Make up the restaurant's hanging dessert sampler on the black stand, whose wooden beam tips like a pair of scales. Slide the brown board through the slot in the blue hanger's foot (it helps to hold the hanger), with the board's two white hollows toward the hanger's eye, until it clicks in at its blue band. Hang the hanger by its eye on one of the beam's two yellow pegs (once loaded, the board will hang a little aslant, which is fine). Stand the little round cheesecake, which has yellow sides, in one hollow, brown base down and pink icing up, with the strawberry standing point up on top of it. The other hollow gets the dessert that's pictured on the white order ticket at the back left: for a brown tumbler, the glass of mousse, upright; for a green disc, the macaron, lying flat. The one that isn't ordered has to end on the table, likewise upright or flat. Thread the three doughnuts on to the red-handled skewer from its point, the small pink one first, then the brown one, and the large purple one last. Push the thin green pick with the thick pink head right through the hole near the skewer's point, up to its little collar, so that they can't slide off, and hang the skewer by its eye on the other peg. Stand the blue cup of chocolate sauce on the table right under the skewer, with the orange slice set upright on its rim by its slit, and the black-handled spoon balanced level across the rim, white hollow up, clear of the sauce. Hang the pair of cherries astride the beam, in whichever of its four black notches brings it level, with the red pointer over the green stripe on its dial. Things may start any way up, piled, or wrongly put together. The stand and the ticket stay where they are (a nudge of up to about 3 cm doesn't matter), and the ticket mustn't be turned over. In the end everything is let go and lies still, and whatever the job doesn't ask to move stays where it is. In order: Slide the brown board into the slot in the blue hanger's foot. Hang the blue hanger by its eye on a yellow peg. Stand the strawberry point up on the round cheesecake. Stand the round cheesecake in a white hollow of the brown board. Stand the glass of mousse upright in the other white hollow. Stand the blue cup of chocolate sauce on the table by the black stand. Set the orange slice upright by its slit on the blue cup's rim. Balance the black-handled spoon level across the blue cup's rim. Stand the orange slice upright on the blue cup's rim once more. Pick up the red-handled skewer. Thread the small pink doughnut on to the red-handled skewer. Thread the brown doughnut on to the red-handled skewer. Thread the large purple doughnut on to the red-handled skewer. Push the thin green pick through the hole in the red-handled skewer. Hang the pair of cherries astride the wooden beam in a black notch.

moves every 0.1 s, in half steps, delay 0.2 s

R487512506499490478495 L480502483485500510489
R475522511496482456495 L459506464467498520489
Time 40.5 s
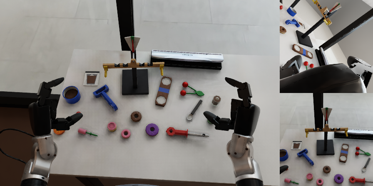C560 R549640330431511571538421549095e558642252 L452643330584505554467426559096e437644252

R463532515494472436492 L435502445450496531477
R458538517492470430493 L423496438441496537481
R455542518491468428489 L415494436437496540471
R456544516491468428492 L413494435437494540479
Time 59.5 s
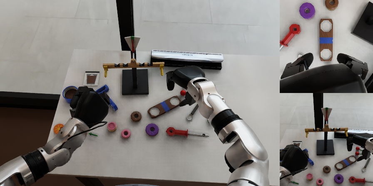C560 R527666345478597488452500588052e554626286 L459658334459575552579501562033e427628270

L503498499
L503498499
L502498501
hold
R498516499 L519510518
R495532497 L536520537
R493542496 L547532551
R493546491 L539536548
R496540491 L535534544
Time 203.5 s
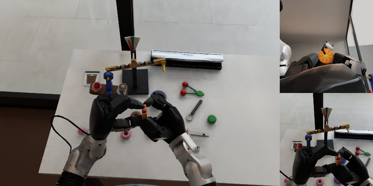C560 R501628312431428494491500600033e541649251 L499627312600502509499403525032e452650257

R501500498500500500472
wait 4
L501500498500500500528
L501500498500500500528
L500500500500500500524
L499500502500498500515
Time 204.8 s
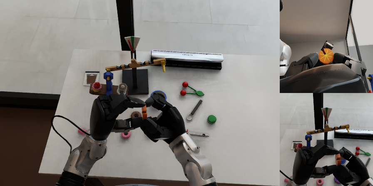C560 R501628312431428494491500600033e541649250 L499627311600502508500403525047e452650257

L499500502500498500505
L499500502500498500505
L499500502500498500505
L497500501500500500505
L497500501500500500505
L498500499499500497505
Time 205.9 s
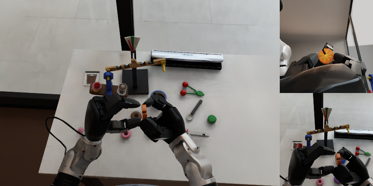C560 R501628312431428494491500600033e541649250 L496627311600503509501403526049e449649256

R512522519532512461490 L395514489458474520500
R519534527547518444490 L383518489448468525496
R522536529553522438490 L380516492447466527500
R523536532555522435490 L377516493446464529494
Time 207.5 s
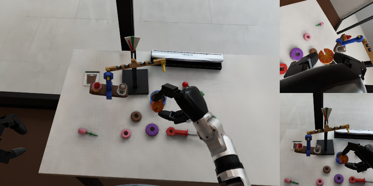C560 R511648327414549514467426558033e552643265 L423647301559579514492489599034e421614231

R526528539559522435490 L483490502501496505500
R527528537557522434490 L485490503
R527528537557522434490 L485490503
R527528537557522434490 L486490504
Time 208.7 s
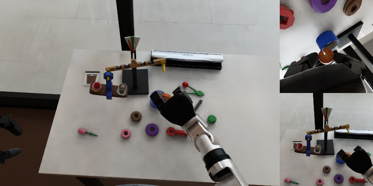C560 R518664342483562577415451521033e550642270 L420647301557581513489492599033e421613231

R507492509 L495496501
R507492509
R507490509
R507490509
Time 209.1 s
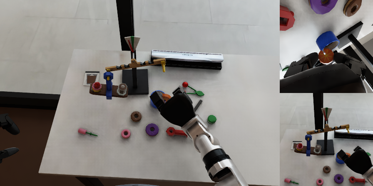C560 R518664342483562577415451521032e550642270 L419646301556582514488491599033e421613231

R507490509
R507490509
R507490509
R507492509
R506494506
R505496503
R503498502
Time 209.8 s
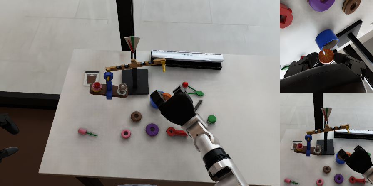C560 R519664343483561578416450521032e550642270 L418646302555582514488491599033e421613231

R503498502
R503498502
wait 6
R501504503500502500490
R500508504499502502490
R498512503
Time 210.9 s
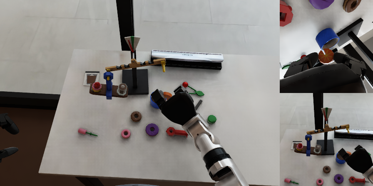C560 R519663343484561578416450521032e550642270 L418646302555582514488491599033e421613231

R497514501
R498516499
R498516499
R498516499e501494510
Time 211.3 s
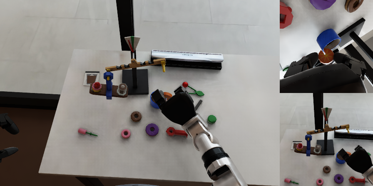C560 R519665344484561578417450522032e549642271 L418646302555582514488491599033e421613231

R497516498e501494510
R495512497
R495510497
R495504497
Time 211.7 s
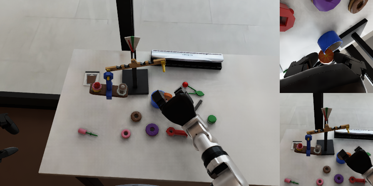C560 R520666344484560578417449522032e549641272 L418646302555582514488491599033e421613231

R495504497
R495502497
R495502497
R495504497
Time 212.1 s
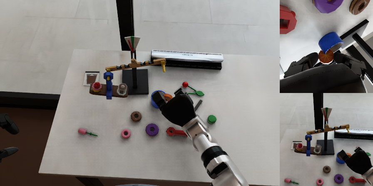C560 R520667344484561578417450522032e549641273 L418646302555582514488491599033e421613231

R495504497
R495504497
R495502497
R495502497
R495502497
R497502498
R497502498
R497502498
R497502498
R497502498
R497502498
R497502498
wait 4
R500500500498500499521
R500500500498500499521
R500500500500500500517
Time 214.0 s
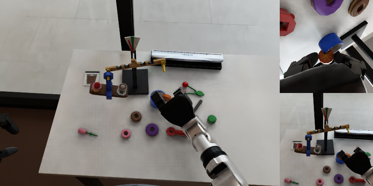C560 R519668344484561578417450522032e548641273 L418646302555582514488491599033e421613231

R503502499500500500511
R503502499500500500508
R503502499500500500507
R503502499500500500506
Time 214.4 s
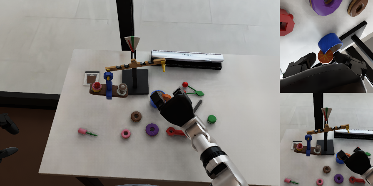C560 R519667344484561578417450522041e548641273 L418646302555582514488491599033e421613231

R503502499500500500506
R502502501498500499505
R502502501498500499505
R503502499498500499505
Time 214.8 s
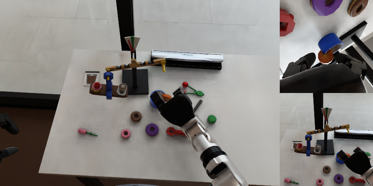C560 R519667344484561578417449522043e548641273 L418646302555582514488491599033e421613231

R502500501500500500505
R502500501500500500505
R504480489500500500505
R509460477
R510448467497506494500
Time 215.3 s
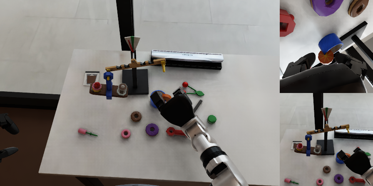C560 R519668343484561577416450523043e549641272 L418646302555582514488491599033e421613231

R510446464491512488500
R512458463486518480496
R516468465485522475500
R518476469482524471493
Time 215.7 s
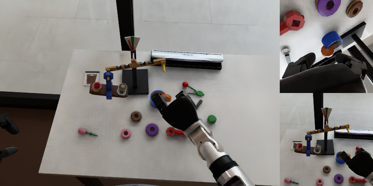C560 R521662337491567574415456529043e556641265 L418646302555582514488491599033e421613231

R519482467481524470494e528484488
R518486466482520471490e525482496
R516490470484518476492
R511490477488516481495
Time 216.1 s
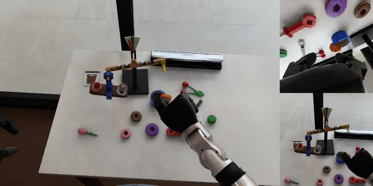C560 R524659331513575565414476545040e560640261 L418646302555582514488491599033e421613231

R510494487494510487500
R512494488494508487494
R512496488494510487494
R511494485492510486495
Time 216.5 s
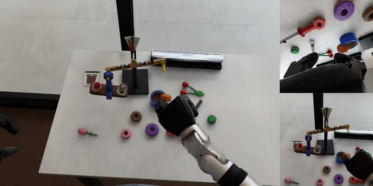C560 R525658327525578558416488553034e562638261 L418646302555582514488491599033e421613231

R511494485492510486500e511488509
R510494487492508486500e512486512
R510496492496506491500
R505498496
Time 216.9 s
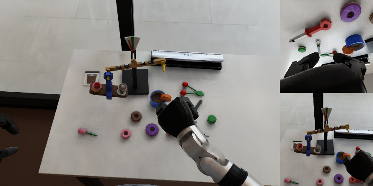C560 R527657325534578552418498557030e563638261 L418646302555582514488491599033e421613231

R506496501
R506498501
R505498503
R505496503
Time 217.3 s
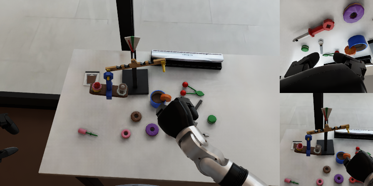C560 R527657324536579550419500558030e563637262 L418646302555582514488491599033e421613231

R505496503
R505496503
R505496503
R505496503
R505496503
R503498502
R503498502
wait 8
R519510518
R537518536
R552528549
R556530554
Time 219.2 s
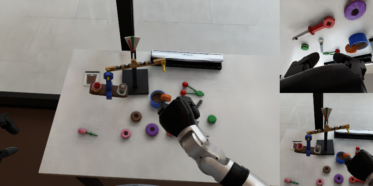C560 R529657326537577551419500559029e564636263 L418646302555582514488491599033e421613231

R549526547
R550528546
R548526545
R546524543
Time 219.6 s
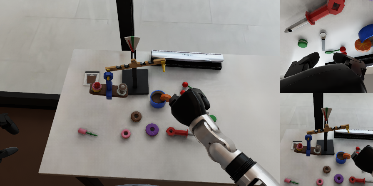C560 R538662334537577551419500559029e565634266 L418646302555582514488491599033e421613231

R529516526
R519520518
R515520518
R514522520
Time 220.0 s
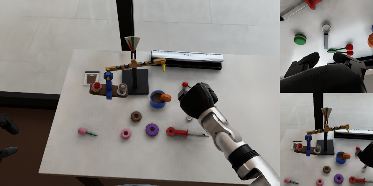C560 R544666340538578551419501559029e564633269 L418646302555582514488491599033e421613231

R511516513
R507516509
R503516506
R502516508
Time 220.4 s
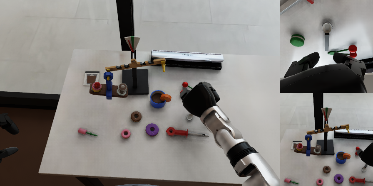C560 R547669343537578550419500559029e563633271 L418646302555582514488491599033e421613231

R503516506
R502514508
R501512505
R501506505
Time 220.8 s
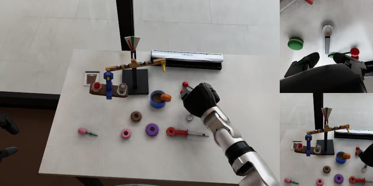C560 R547672343537578550419500559029e561634272 L418646302555582514488491599033e421613231

R500502504
R498498503
R497498505
R498498503
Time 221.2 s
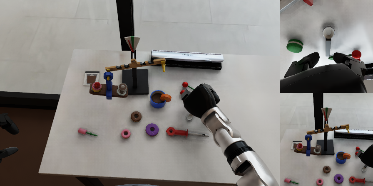C560 R548673344537579550419500559029e560634272 L418646302555582514488491599033e421613231

R498498503
R496498502
R496498502
R498498503
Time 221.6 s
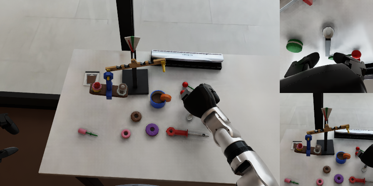C560 R548673344537578550419500559029e560634272 L418646302555582514488491599033e421613231

R496498502
R496498502
R496498502
R496498502
R496498502
R498498503
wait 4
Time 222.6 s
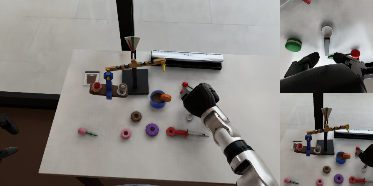C560 R548673344537578550419500559029e560634273 L418646302555582514488491599033e421613231

R500506500
R498510499
R500514500
R502512501
R503508499
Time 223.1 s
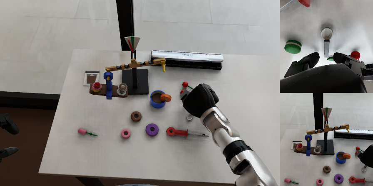C560 R547674344536579550419500559029e560635273 L418646302555582514488491599033e421613231

R500500500500500500500
hold
hold
hold
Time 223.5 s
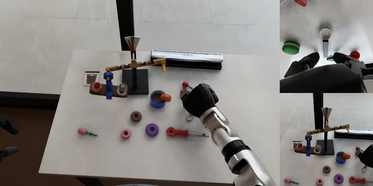C560 R547674345536578551419499559029e559635273 L418646302555582514488491599033e421613231

R500502500500500500473
R500502500500500500473
R502500501500500500482
hold
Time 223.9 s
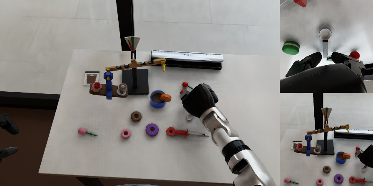C560 R547674345536578551419499559013e559635273 L418646302555582514488491599033e421613231

hold
hold
R500476500
R500454500
R474444489502488501498
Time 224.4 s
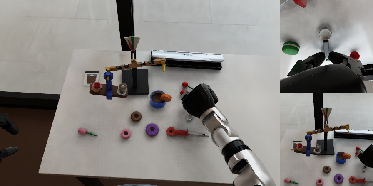C560 R547674345536578551419499559006e560634273 L418646302555582514488491599033e421613231

R446454477501478503498
R452472479501480503498
R446482477499478502498
R439490473497474501498
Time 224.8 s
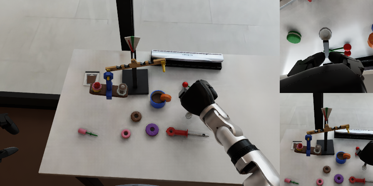C560 R543666343533577554415499553006e563632271 L418646302555582514488491599033e421613231

R440492472497474501498
R437492470500472500498
R431490467500470500498
R438492471498472499498
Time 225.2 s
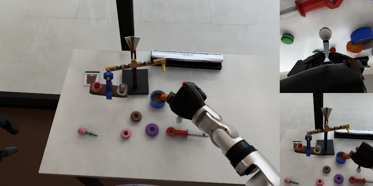C560 R533663339524578558408499539006e564632271 L418646302555582514488491599033e421613231

R434492478498470499498
R426490484500466500498
R437492489500472500498
R457500519500480500498
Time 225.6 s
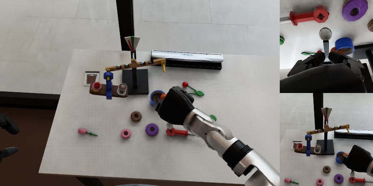C560 R522662335514578561403499523006e563632272 L418646302555582514488491599033e421613231

R471504553500486500498
R478508566498490499498
R495516560497496498498
R502516548
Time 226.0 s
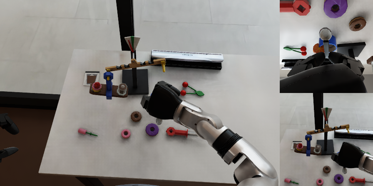C560 R513660338505577563401498510006e559631278 L418646302555582514488491599033e421613231

R507514544
R505510535
R504508528
R504508521
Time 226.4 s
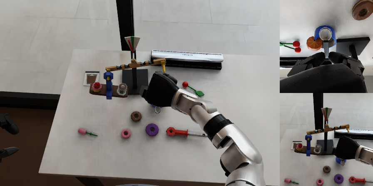C560 R512661348504578563400499508006e552629285 L418646302555582514488491599033e421613231

R502508517
R500508516
R500506516
R500506516
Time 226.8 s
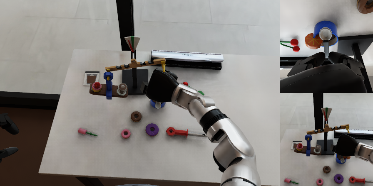C560 R513663353505578562400499509006e548627288 L418646302555582514488491599033e421613231

R501506514
R499504509
R501500505
R498498503
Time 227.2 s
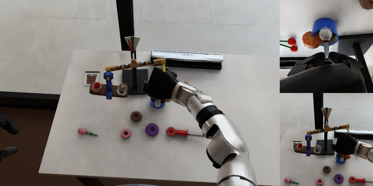C560 R513664355505578562400499509006e545626290 L418646302555582514488491599033e421613231

R496496502
R496496502
R496496502
R496496502
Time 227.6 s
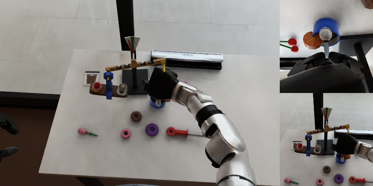C560 R514665355505579562400499509006e544626291 L418646302555582514488491599033e421613231

R496496502
R496496502
R496496502
R496496502
R497496501
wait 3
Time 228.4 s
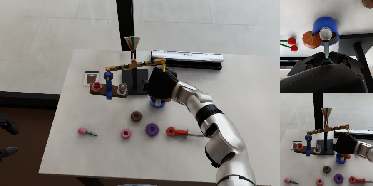C560 R513664355505578562400499509006e544626291 L418646302555582514488491599033e421613231

hold
R500504500
R500510500
R500514500
R500514500
R500514500
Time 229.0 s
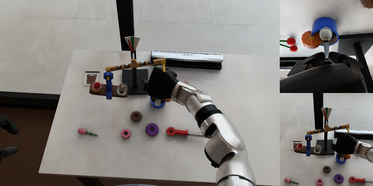C560 R513665355505578562400499509006e544626291 L418646302555582514488491599033e421613231

R500514500
R500510500
hold
hold
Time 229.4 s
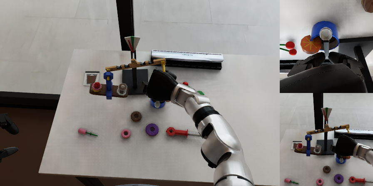C560 R513667355505578562400499509006e542626291 L418646302555582514488491599033e421613231

hold
hold
R500500500
hold
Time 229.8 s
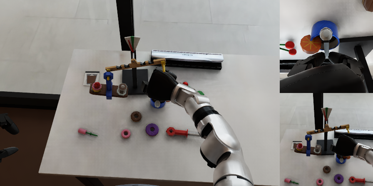C560 R513667356504578563400498509006e542626291 L418646302555582514488491599033e421613231

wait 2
R500500500500500500522
R500500500500500500522
R500500500500500500516
R500500500500500500511
R500500500500500500508
